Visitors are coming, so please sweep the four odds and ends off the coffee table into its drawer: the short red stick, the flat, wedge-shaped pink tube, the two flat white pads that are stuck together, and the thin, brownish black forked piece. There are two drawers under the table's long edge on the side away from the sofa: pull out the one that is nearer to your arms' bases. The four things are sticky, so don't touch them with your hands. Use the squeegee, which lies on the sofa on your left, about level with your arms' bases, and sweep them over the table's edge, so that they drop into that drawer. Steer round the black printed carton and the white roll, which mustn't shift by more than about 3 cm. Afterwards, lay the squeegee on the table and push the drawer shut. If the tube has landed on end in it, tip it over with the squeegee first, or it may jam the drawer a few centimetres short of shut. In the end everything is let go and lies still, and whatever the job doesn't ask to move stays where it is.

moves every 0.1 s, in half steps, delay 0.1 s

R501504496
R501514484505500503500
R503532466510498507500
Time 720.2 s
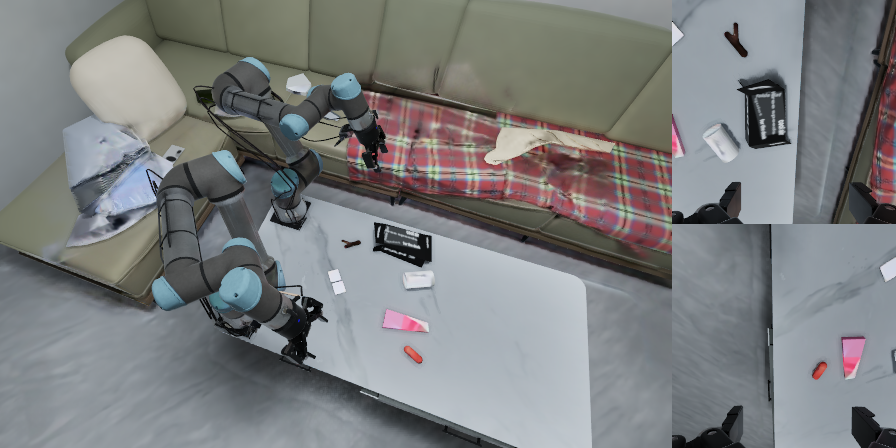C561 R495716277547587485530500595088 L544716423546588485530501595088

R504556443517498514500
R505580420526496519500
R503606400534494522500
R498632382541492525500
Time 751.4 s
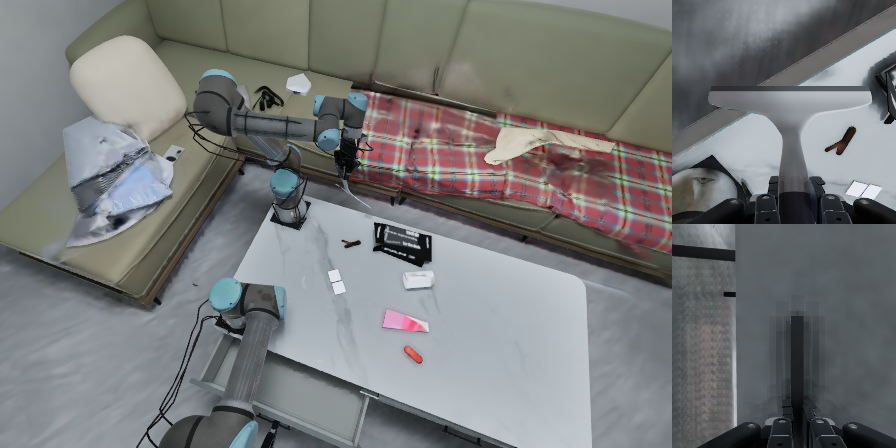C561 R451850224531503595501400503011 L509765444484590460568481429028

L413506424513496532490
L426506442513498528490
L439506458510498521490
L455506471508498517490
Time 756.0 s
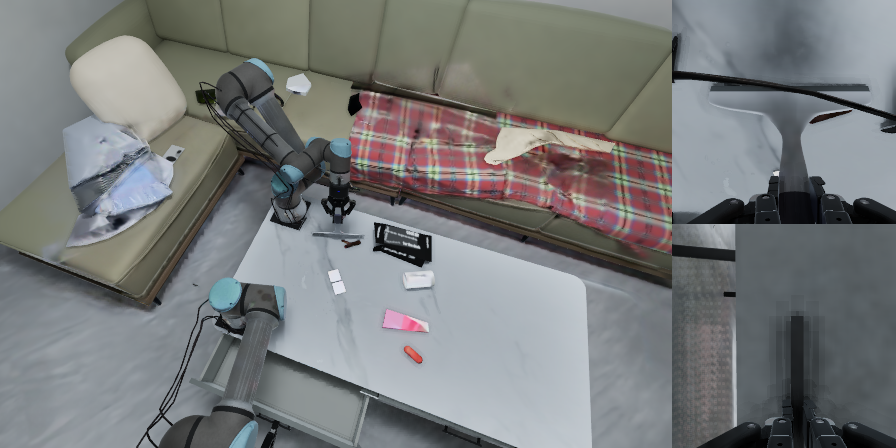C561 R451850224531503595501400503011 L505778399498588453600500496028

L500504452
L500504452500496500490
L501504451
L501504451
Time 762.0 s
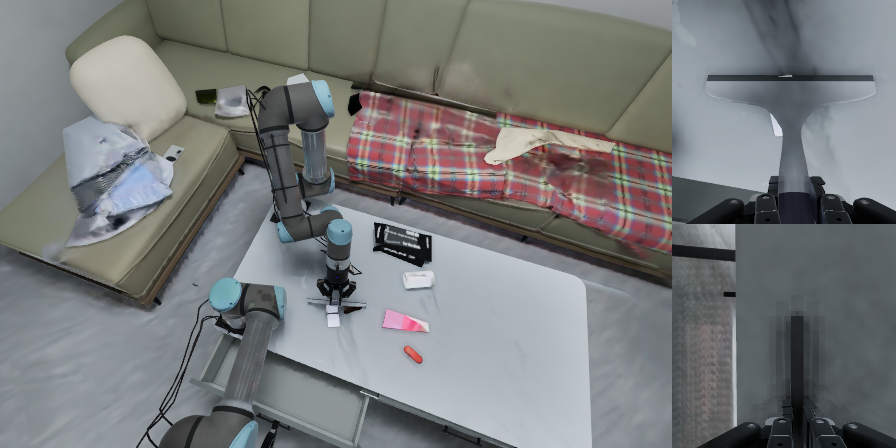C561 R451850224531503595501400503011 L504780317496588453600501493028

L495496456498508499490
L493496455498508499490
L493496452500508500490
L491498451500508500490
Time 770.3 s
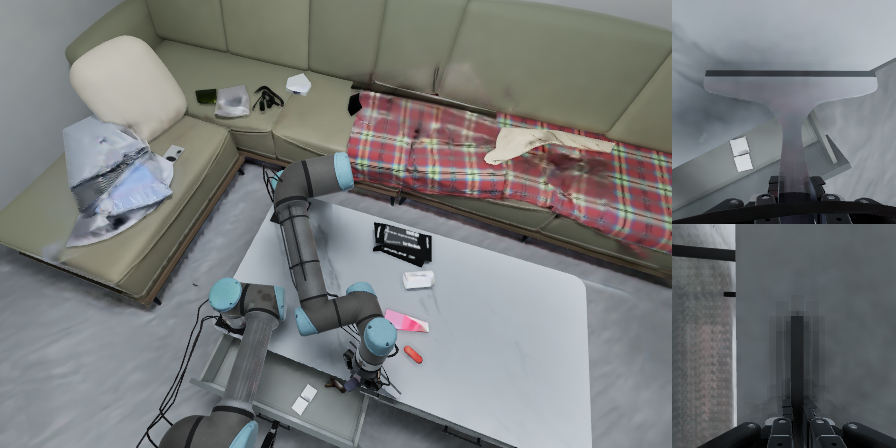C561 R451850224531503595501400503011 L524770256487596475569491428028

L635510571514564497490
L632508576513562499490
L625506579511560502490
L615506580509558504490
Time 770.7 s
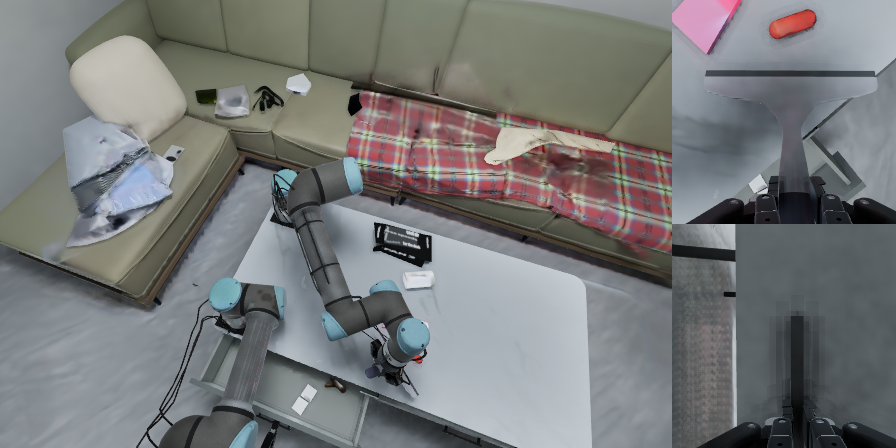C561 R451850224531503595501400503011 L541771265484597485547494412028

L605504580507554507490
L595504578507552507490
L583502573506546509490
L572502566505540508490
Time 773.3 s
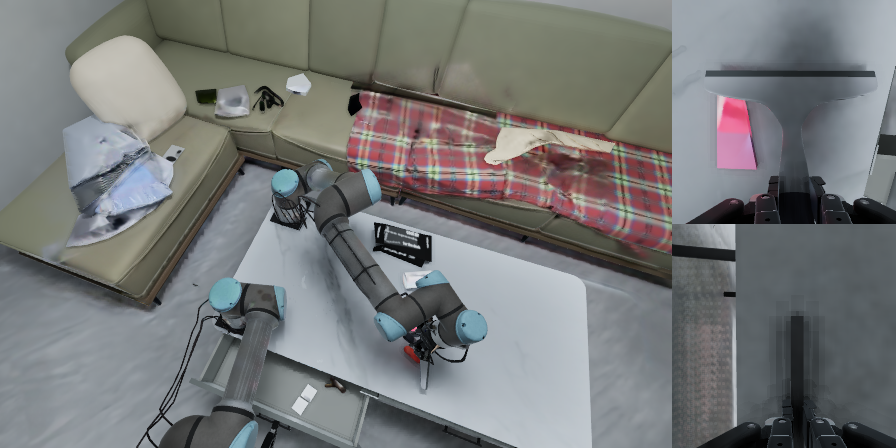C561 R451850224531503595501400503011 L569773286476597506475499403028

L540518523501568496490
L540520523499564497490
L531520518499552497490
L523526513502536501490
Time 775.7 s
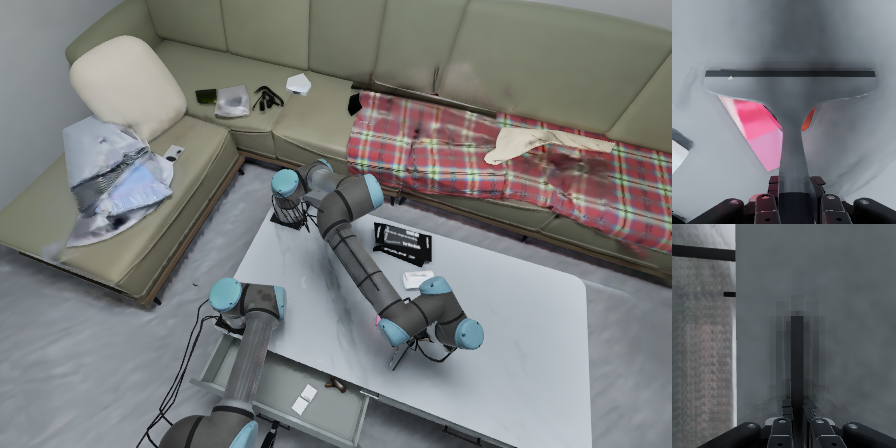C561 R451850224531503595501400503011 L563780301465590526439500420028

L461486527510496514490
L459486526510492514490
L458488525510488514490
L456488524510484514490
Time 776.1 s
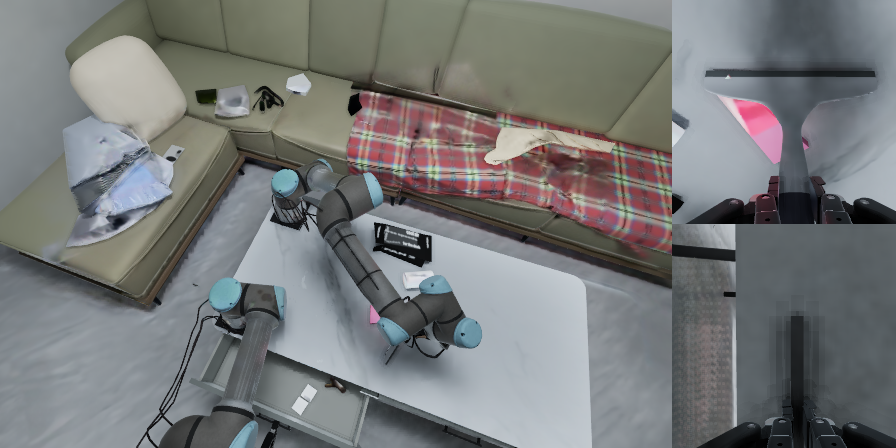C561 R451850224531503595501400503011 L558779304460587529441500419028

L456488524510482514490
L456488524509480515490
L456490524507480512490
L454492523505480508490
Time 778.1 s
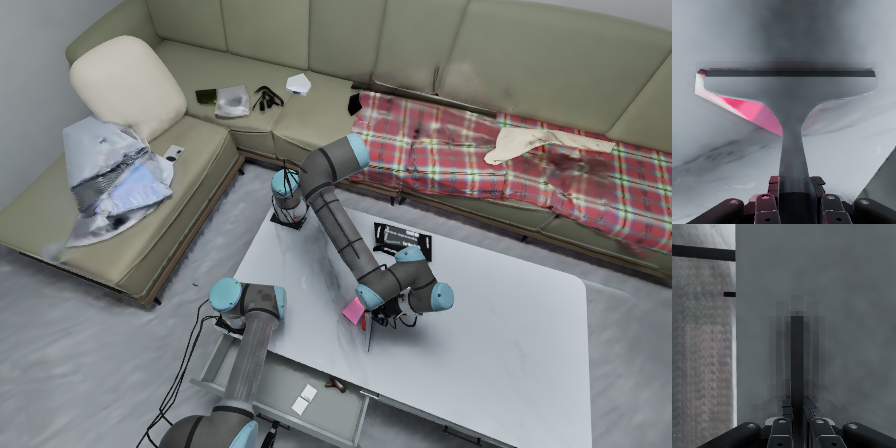C561 R451850224531503595501400503011 L531778313442581509486501401028

L455496499500470500490
L452496497500468500490
L454498497500468500490
L454498494500466500490
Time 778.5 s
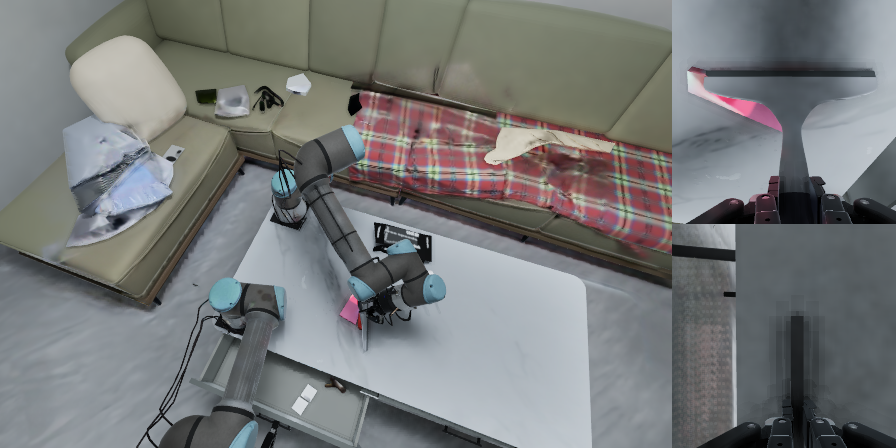C561 R451850224531503595501400503011 L526777313441581502498501400028

L455498492500466500490
L456498490500468500490
L459498490500470500490
L467498493497476501490
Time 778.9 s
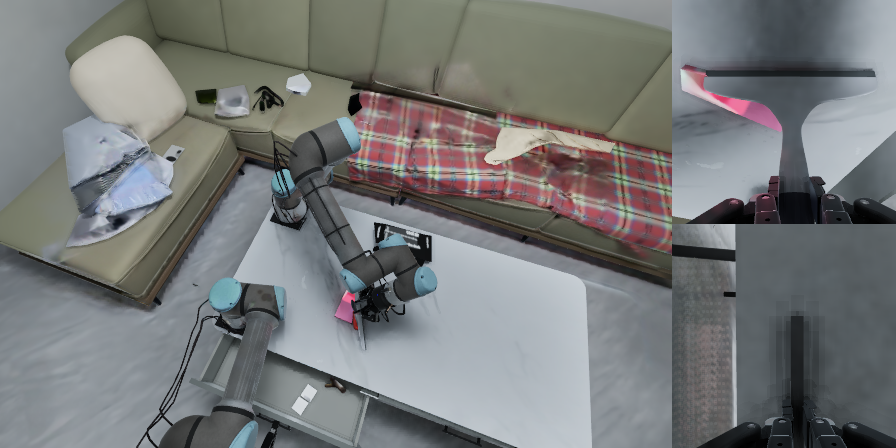C561 R451850224531503595501400503011 L521778312441581493512501401028

L469498492497478501490
L472496491498478499490
L475496491500478500490
L475496491500480500490
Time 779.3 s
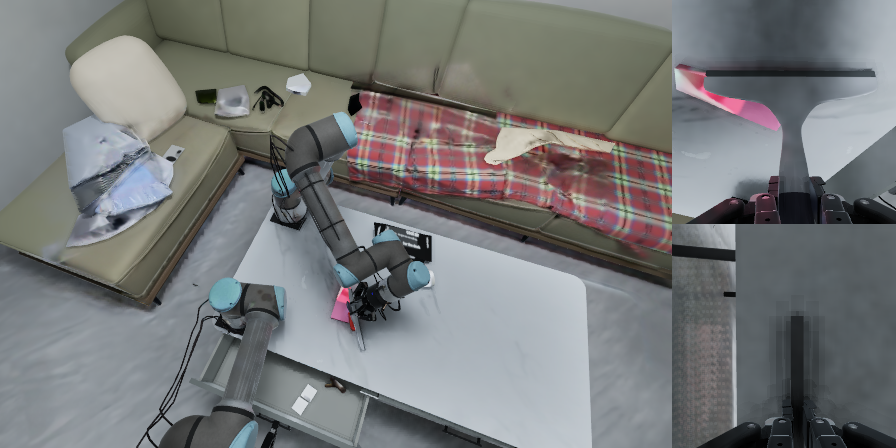C561 R451850224531503595501400503011 L517778311442581487523500403028

L477498492500482500490
L478498493500484500490
L480498494500484500490
L483498494500486500490
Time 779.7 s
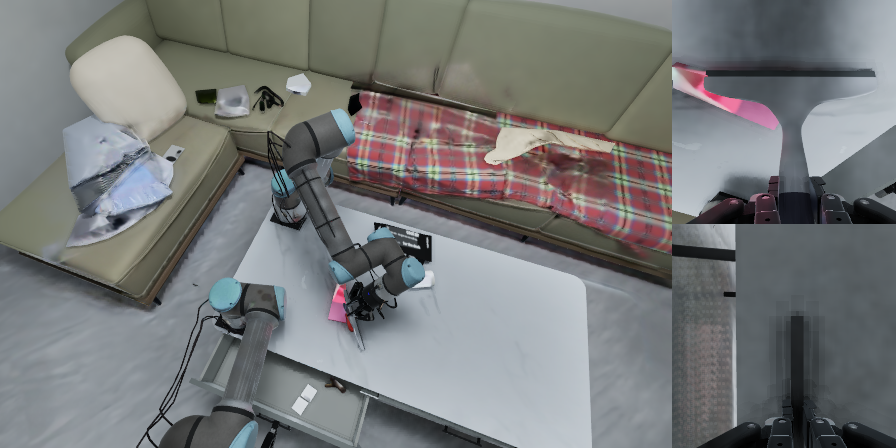C561 R451850224531503595501400503011 L515777310444581483530501405028

L483498494500488500490
L484498495498490499490
L486498496498490499490
L487498494498492499490
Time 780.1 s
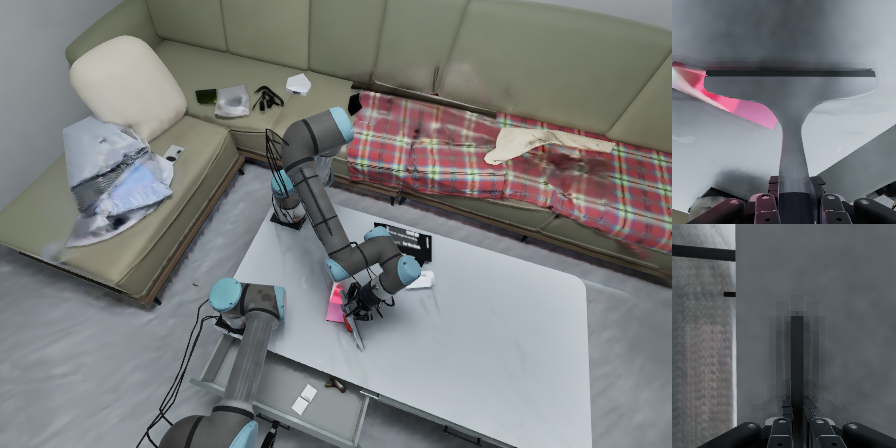C561 R451850224531503595501400503011 L513777309445581480536501407028

L489498495500492500490
L489498495500492500490
L489498495500492500490
L491498496500494500490
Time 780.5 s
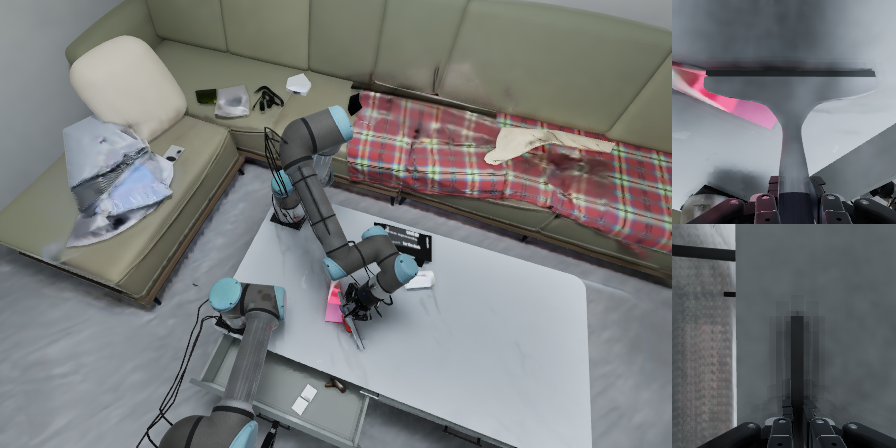C561 R451850224531503595501400503011 L512777309446581477539501408028

L491498496500494500490
L491498496500494500490
L491498496500494500490
L491498496498494499490
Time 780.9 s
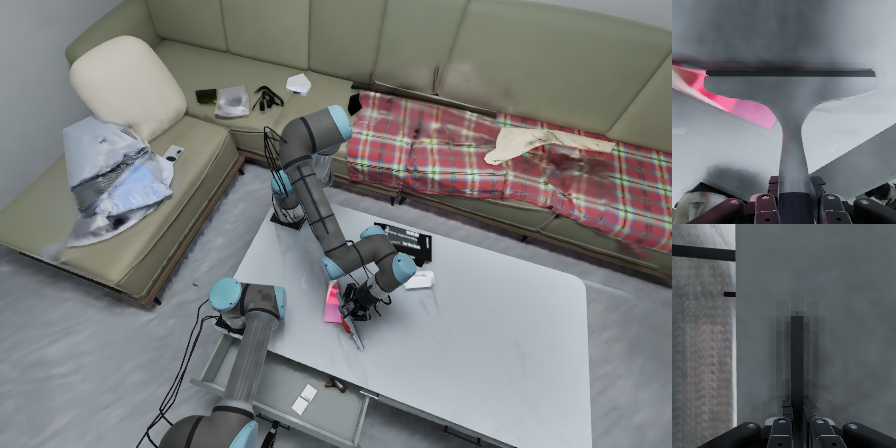C561 R451850224531503595501400503011 L511778308446581476542501409028

L491498496498494499490
L491498496498494499490
L491498499
L493498500
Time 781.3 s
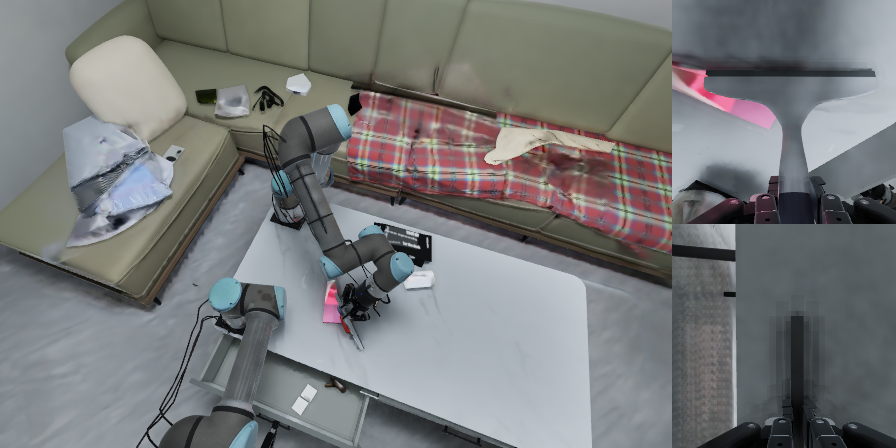C561 R451850224531503595501400503011 L511778308447581474544500410028

L496498499
L496498499
L496498499
L497498501
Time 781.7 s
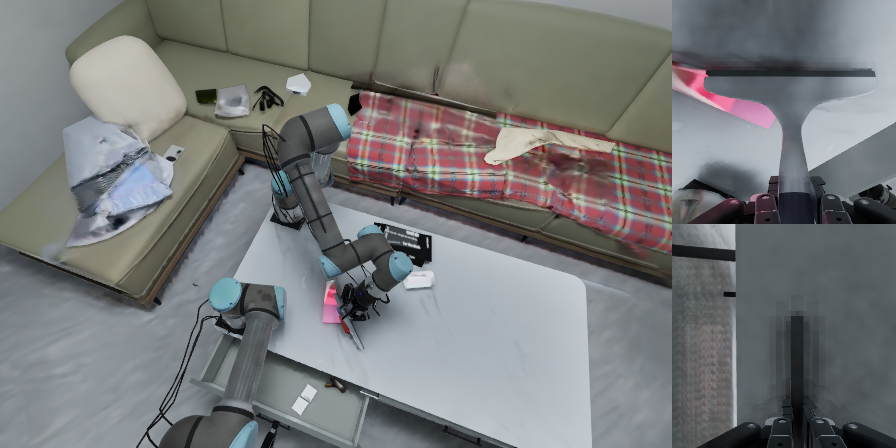C561 R451850224531503595501400503011 L510777308448581474545500411028

hold
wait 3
L491500506500492500490
L480500513500484500490
L472500517500476500490
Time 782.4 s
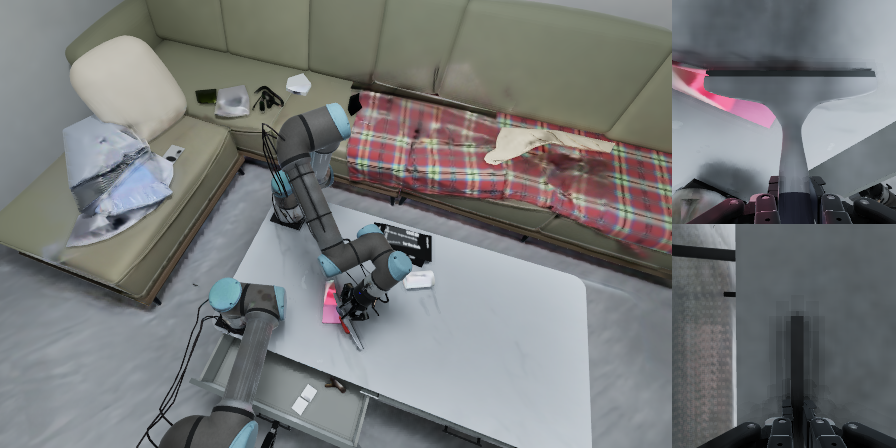C561 R451850224531503595501400503011 L509777308448581473546500411028

L464500522500472500490
L471500519500474500490
L467500517500470500490
L466500516500466500490
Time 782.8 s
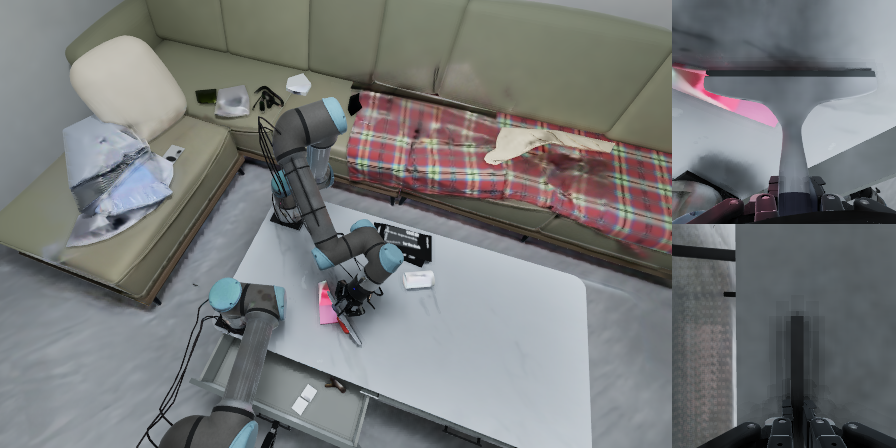C561 R451850224531503595501400503011 L506777310451581468555500416028

L462500514500462500490
L469500511500468500490
L467502503500464500490
L466502497500460500490
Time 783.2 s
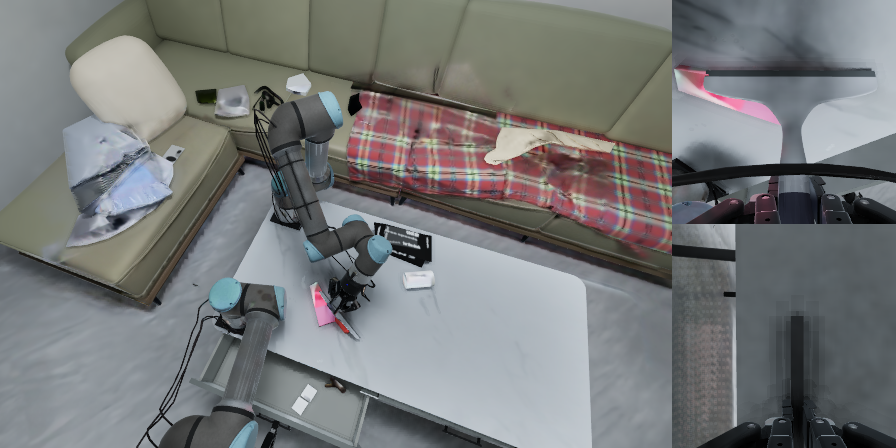C561 R451850224531503595501400503011 L501777312456581461566500425028

L468502494500460500490
L468500484499458502490
L469500478499458502490
L469500470499456502490
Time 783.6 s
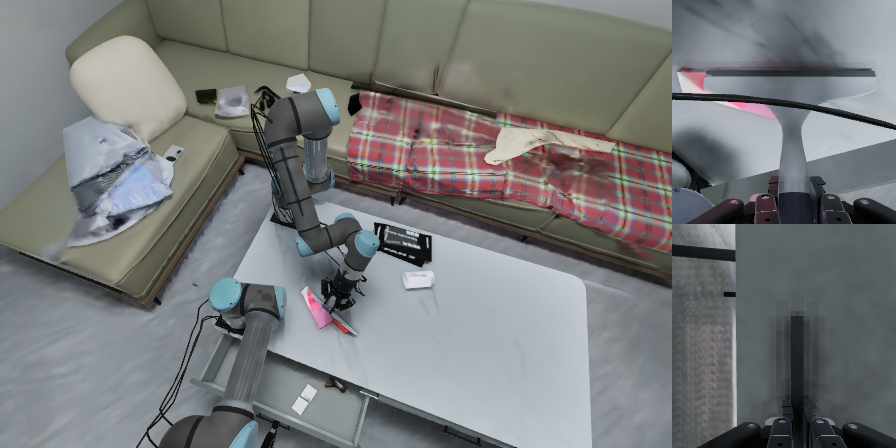C561 R451850224531503595501400503011 L497777311463581454577500437028

L476500475500466500490
L478500471500466500490
L481500466500468500490
L482500462500466500490
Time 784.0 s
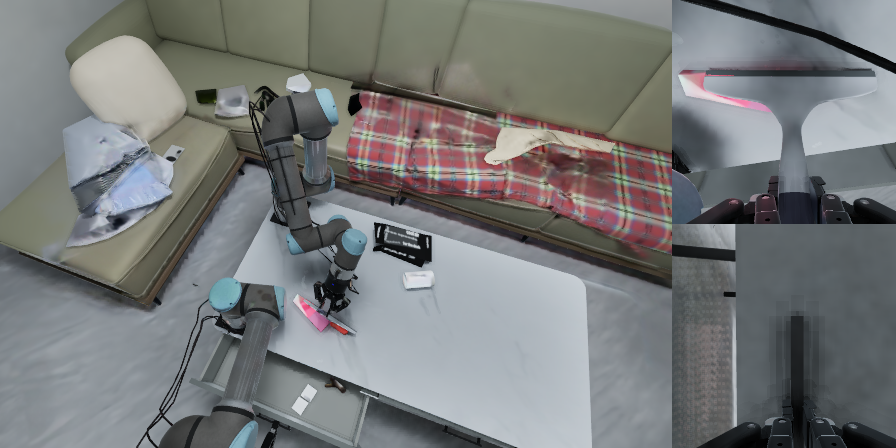C561 R451850224531503595501400503011 L494777308470581449586500450028

L485500461500466500490
L486500460500472500490
L487500458500478500490
L488502456500482500490
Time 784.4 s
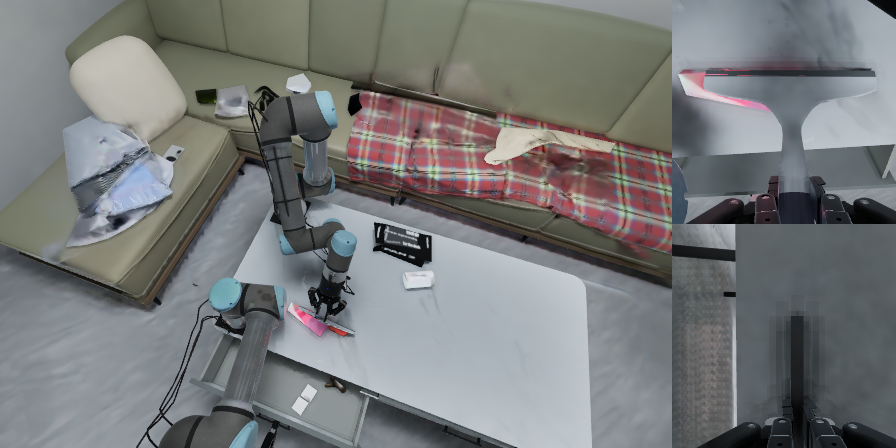C561 R451850224531503595501400503011 L492777303477581445592500462028

L487502454500486500490
L488500449500488500490
L488500449500488500490
L488500449500488500490
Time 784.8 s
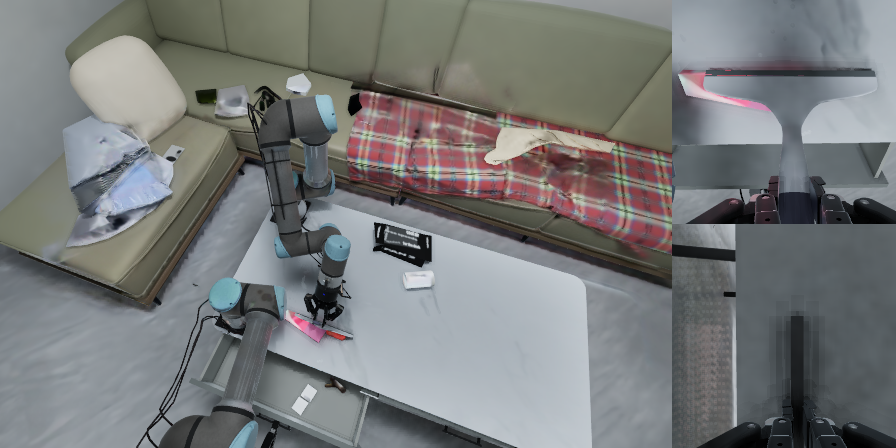C561 R451850224531503595501400503011 L490777298481581444595500468028

L488500449500488500490
L491502458500490500490
L491502458500494500490
L491502458
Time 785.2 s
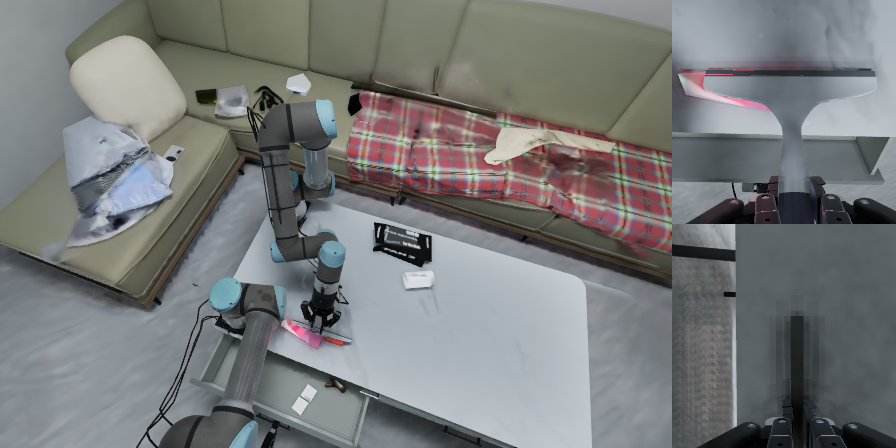C561 R451850224531503595501400503011 L489777292483581443596500472028

L489500455
L488500452
L488500452
L489502450
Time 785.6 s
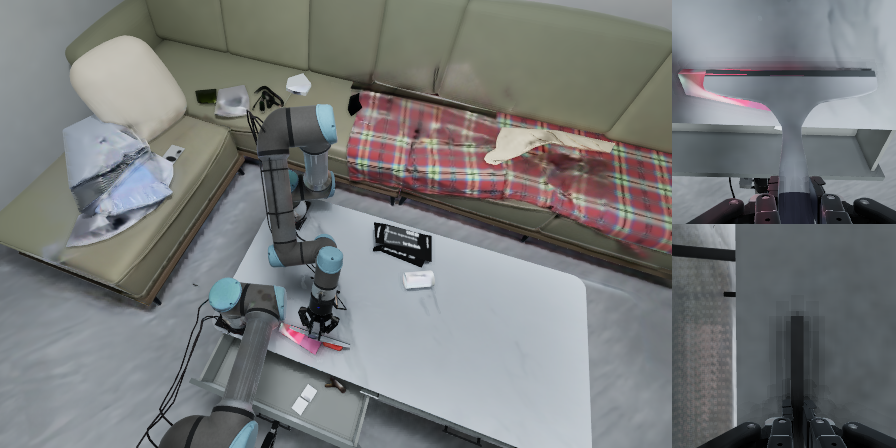C561 R451850224531503595501400503011 L487777287484581443596500473028

L489502450
L488502449
L491502458
L490502460
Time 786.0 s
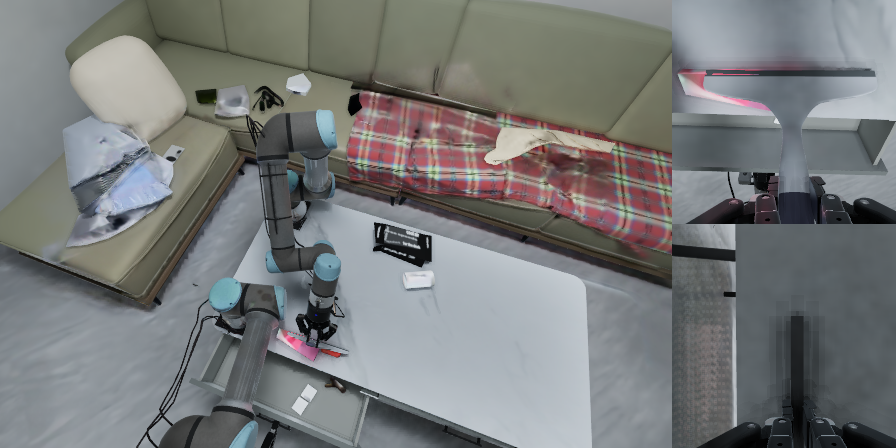C561 R451850224531503595501400503011 L486777282484581443596500473028

L491502458
L491502456
L488502452
L488502452
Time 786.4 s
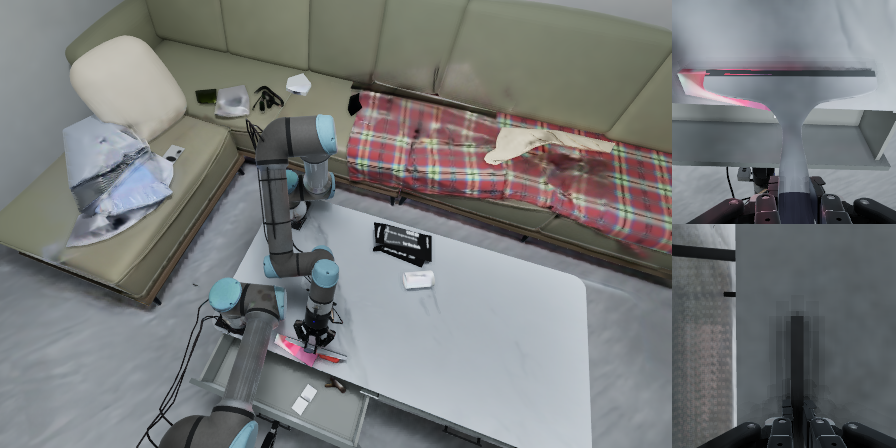C561 R451850224531503595501400503011 L484777277484581443596500473028

L487502451
L487502451
L488502449
L491502458
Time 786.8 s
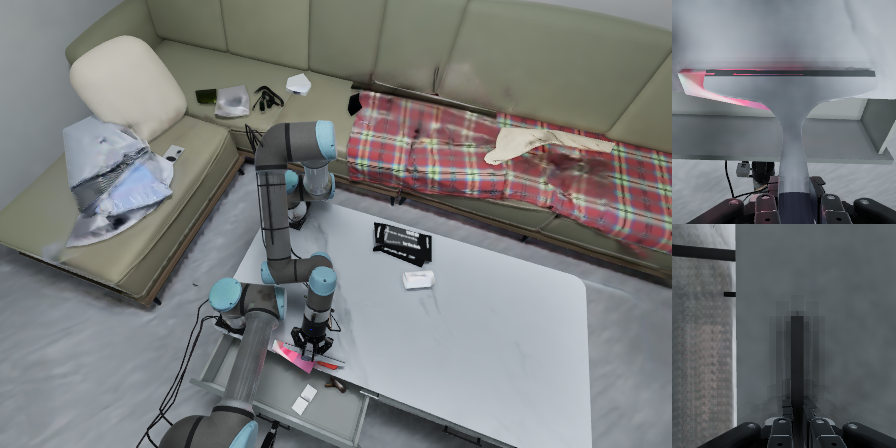C561 R451850224531503595501400503011 L483777271484581443596500473028

L491502458
L491502458
L491500456
L489500455
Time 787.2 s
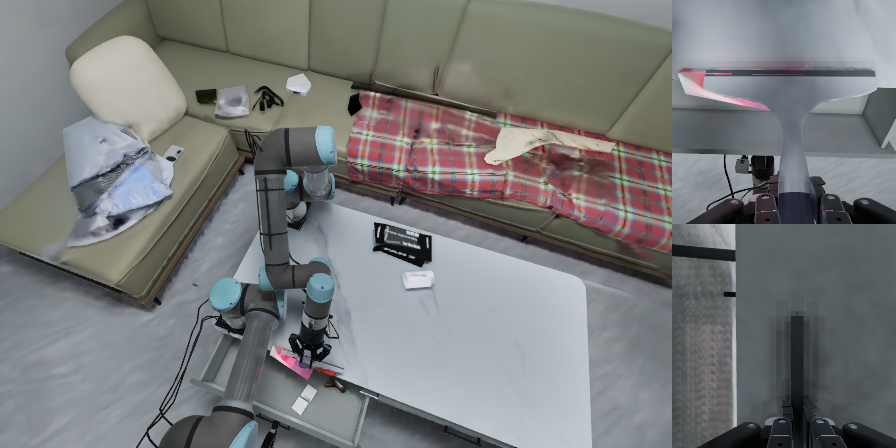C561 R451850224531503595501400503011 L482777266484581443596500473028

L488500452
L488500452
L488500452
L491500456
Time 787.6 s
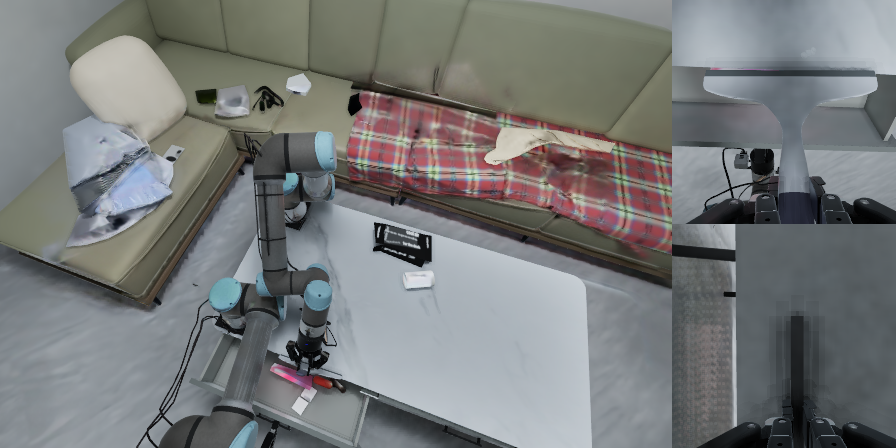C561 R451850224531503595501400503011 L480776261484581443596500473028

L491500458
L494490470
L497478479
L499468487
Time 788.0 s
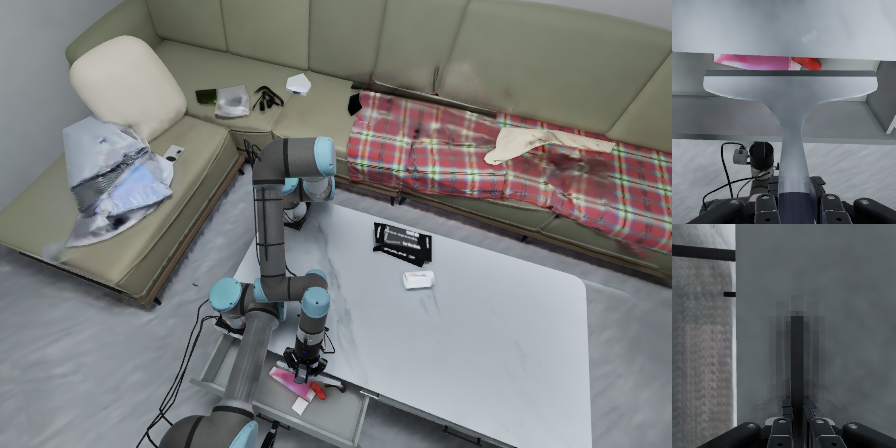C561 R451850224531503595501400503011 L479776256484581443596500473028

L500460493
L501452496
L499448497
L501458498
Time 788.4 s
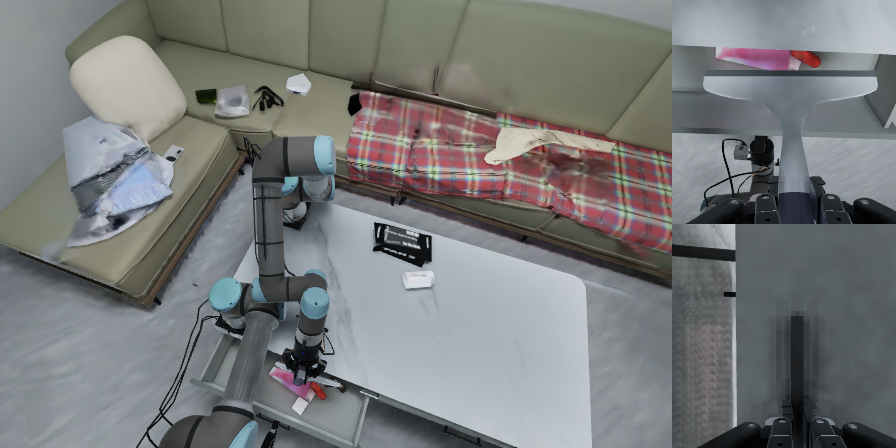C561 R451850224531503595501400503011 L479772255484581443596500473028

L501470498
L501482498
L501490498
L501494498
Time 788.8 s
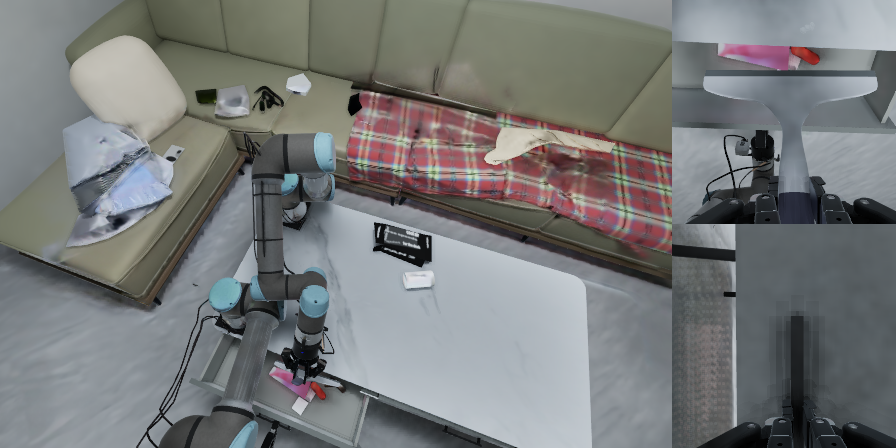C561 R451850224531503595501400503011 L478768255484581443596500473028

L501496498
hold
hold
hold
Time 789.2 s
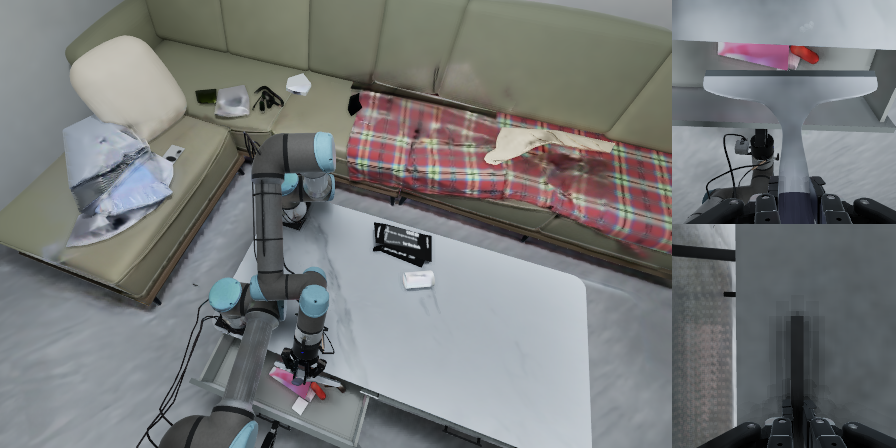C561 R451850224531503595501400503011 L479767255484581443596500473028

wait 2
L507504504503496499490
L526514522512492500490
L554528549523484501490
L586544585536476500490
L617554621549466498490
L638560659560460499490
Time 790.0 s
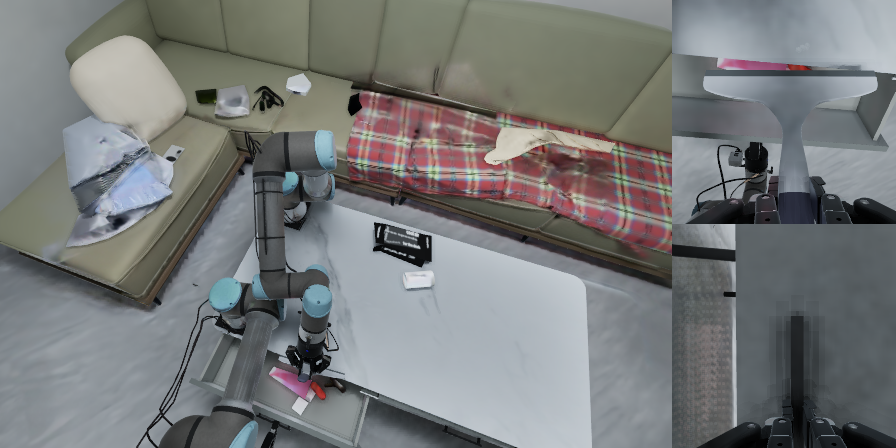C561 R451850224531503595501400503011 L484770260487585449598502479028

L646562693569456497490
L648558720573454498490
L611542677556464498490
L601534685556464498490
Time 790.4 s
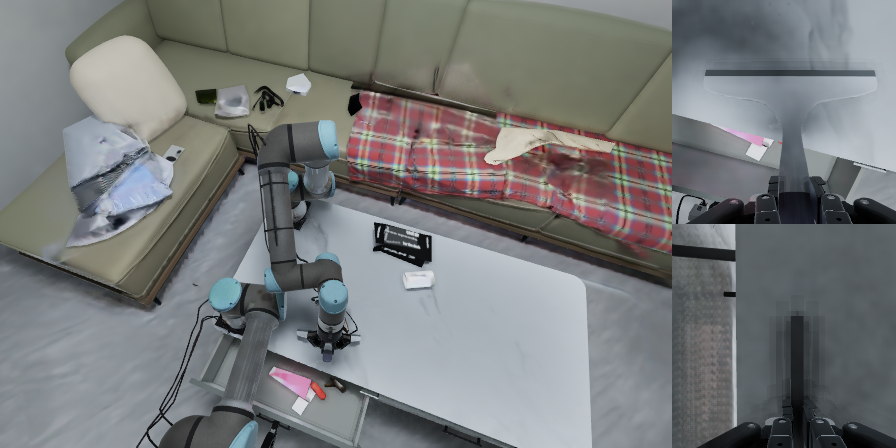C561 R451850224531503595501400503011 L501777281495596472600504497028

L590524685556466498490
L583518688556468498490
L572512676550472499490
L554506640539478499490
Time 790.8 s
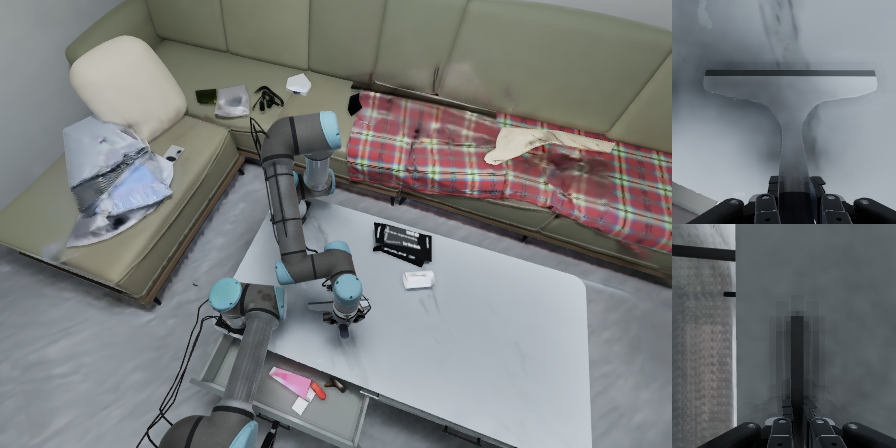C561 R451850224531503595501400503011 L512781302498600495599503512028

L534502594524484499490
L519500558514490500490
L510502533507494500490
L505502518
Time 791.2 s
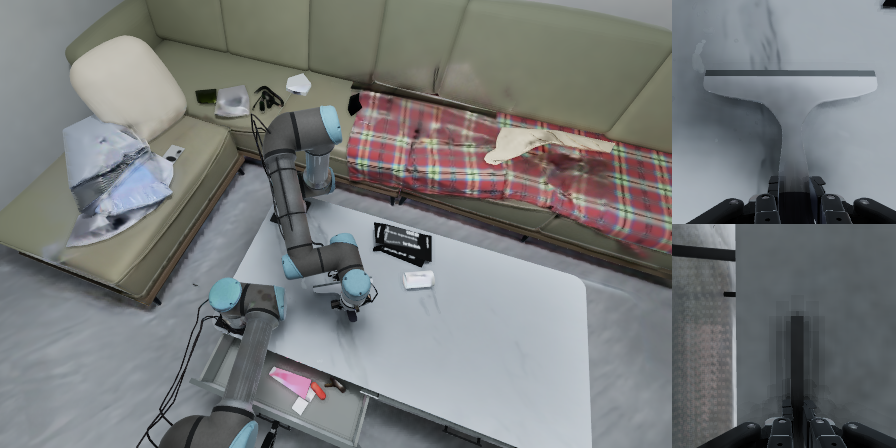C561 R451850224531503595501400503011 L517781315498600507598500520028

L503502509
L503502507
L501502506
hold
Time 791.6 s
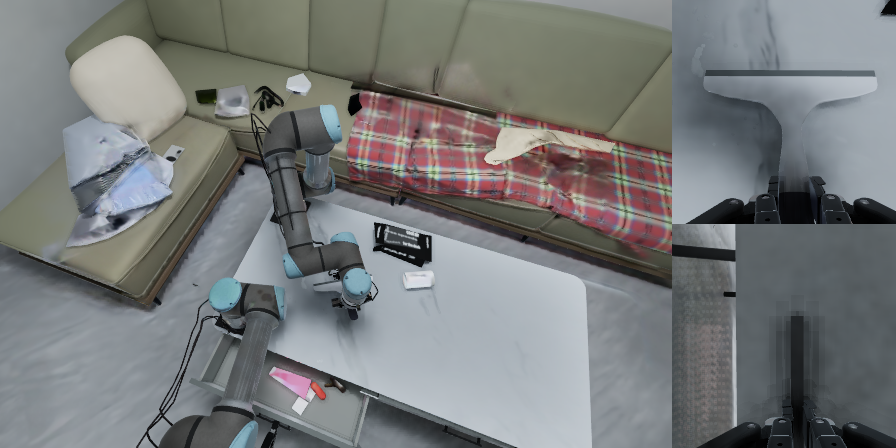C561 R451850224531503595501400503011 L518781317498600508598500521028

hold
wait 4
R503502507 L499512497509502501490
R505502515 L498524499517502504490
R505502515 L498524499517502504490
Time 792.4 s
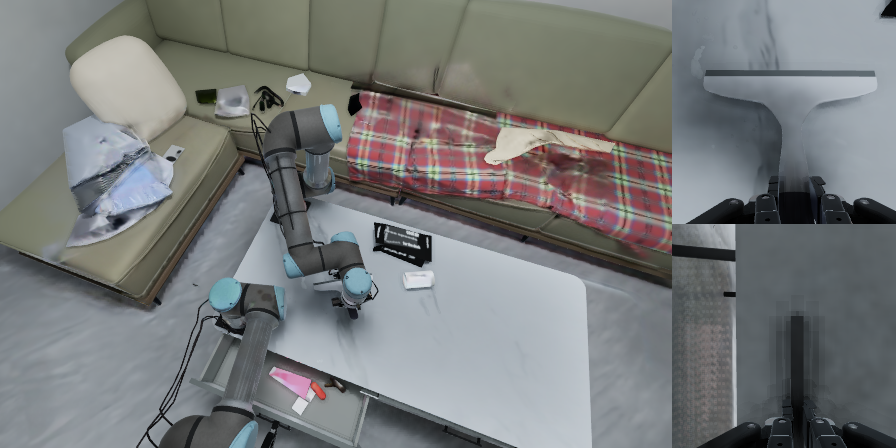C561 R451850225532503595501400502011 L518781318498600509598500521028

R506502520 L498532499521500504490
R508502524 L498536499523500505490
R506502520 L498532499521500504490
R506502523 L500536500523500505490
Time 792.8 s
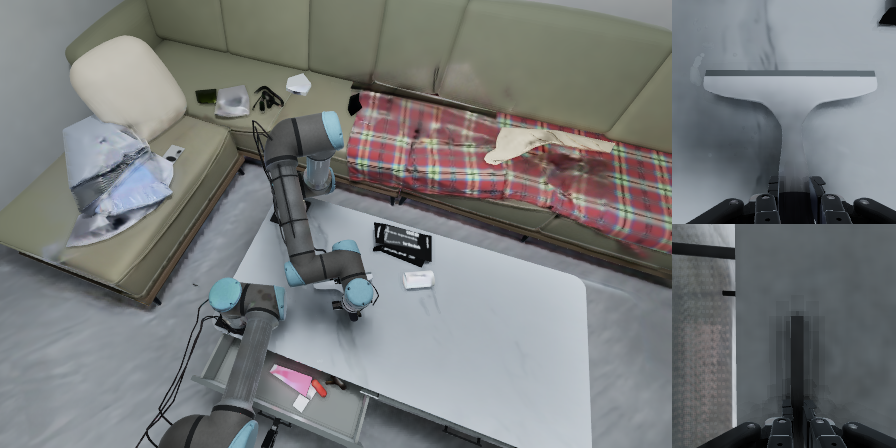C561 R452850227532503595501400502011 L518785318496598517598500520028

R508502524 L500538500526500505490
R506502520 L500532500521500504490
R506502523 L498536499524500504490
R508502524 L498540499526500505490
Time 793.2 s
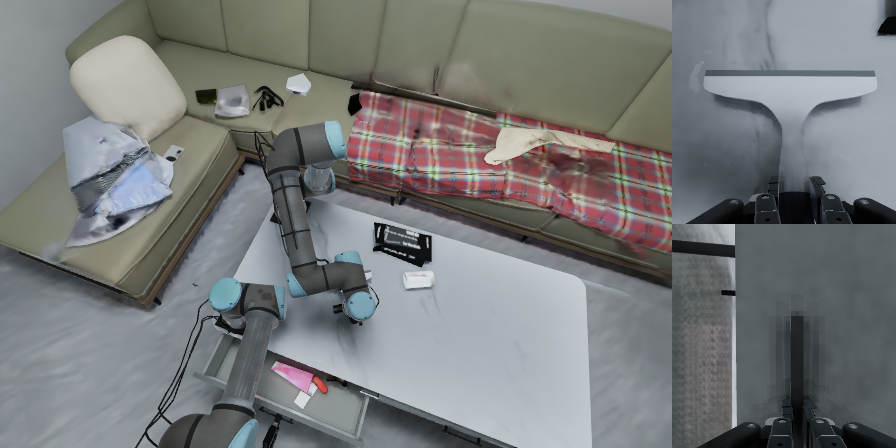C561 R453850230532503595501400502011 L518789318494596527598500521028

R506502520 L498534499521500504490
R506502523 L498536499523500505490
R507502526 L497538501526500505490
R507502522 L498532499521500504490
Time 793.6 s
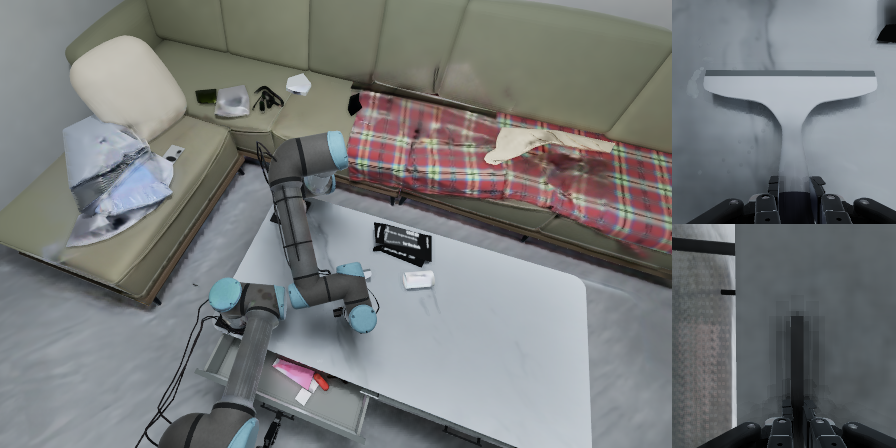C561 R454850233532503595501400502011 L518793318493593536598500521028

R506502523 L497536501523500505490
R508502524 L500540500526500505490
R506502520 L500534500521502504490
R506502523 L500536500523502505490
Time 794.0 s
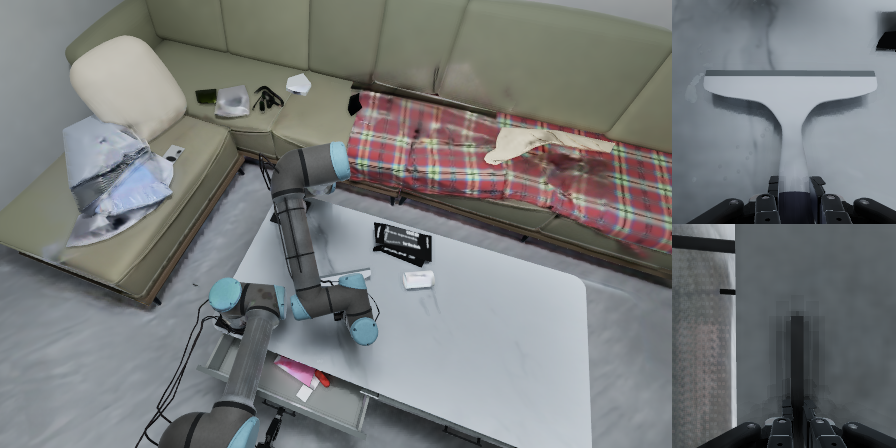C561 R455850236532503595501400502011 L518797318491589545598500521028

R508502524 L498538499526502505490
R506502520 L498532499521500504490
R506502523 L497536501523500505490
R508502524 L497540501526500505490
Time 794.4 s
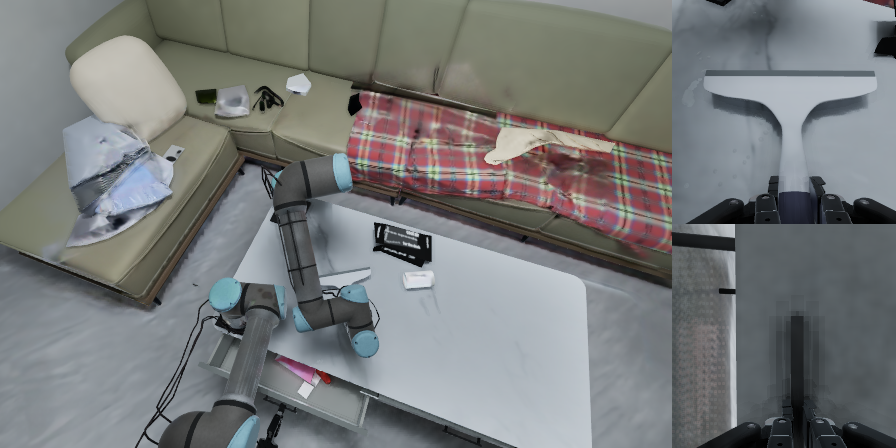C561 R455850239532503595501400502011 L518802318489584553598500520028

R506502520 L497534501521500504490
R506502523 L498536499523500505490
R508502524 L498540499526500505490
R507502522 L500534500521500504490
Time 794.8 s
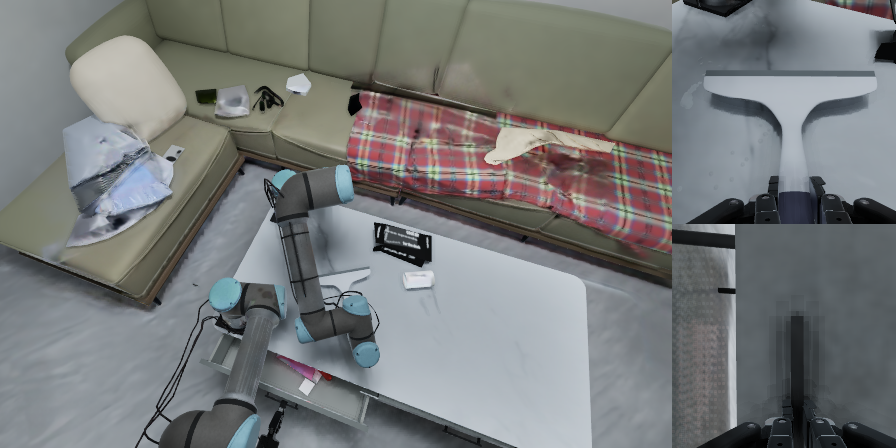C561 R456850242532503595501400502011 L517806319487579561598500520028

R506502523 L500536500523500505490
R507502526 L499538502526500505490
R506502520 L498532499521500504490
R508502524 L498532499515500503490
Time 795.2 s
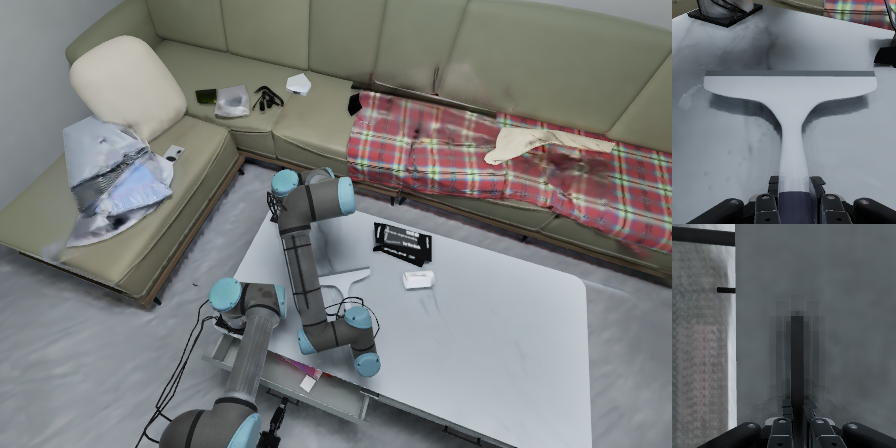C561 R457850245532503595501400502011 L518810319486572568598500521028

R509502527 L498530499509500501490
R509502530 L498528499
R510502533 L498524499
R510502533 L498520499
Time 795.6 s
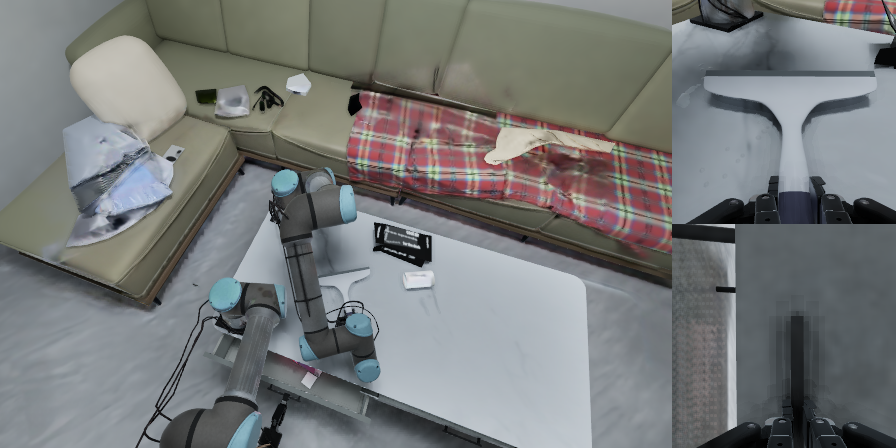C561 R459850248532503595501400502011 L517813319485569571598500521028

R511502534 L498514499
R511502534 L498510499
R510502535 L499508502
R510502535 L499506502502502501536
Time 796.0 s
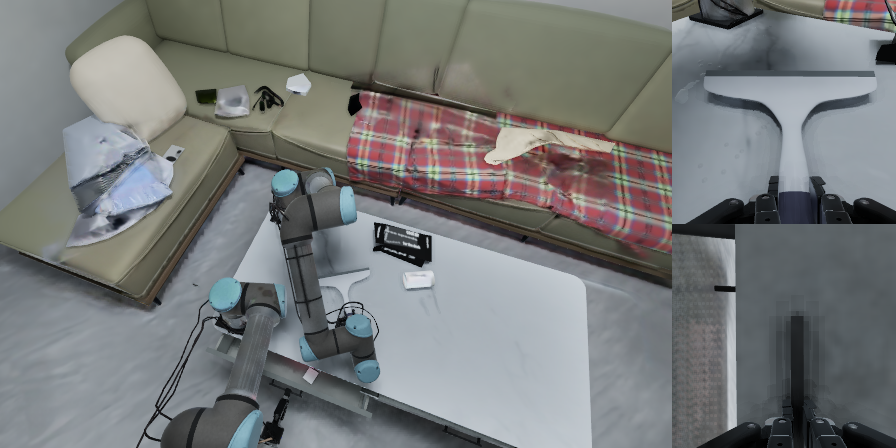C561 R460850252532503595501400502011 L517815319485569571598500521028

R510502535 L499504502502502501536
R511502534 L500504500502502501536
R511502534 L500502500500500500536
R511502534 L498500499500500500529
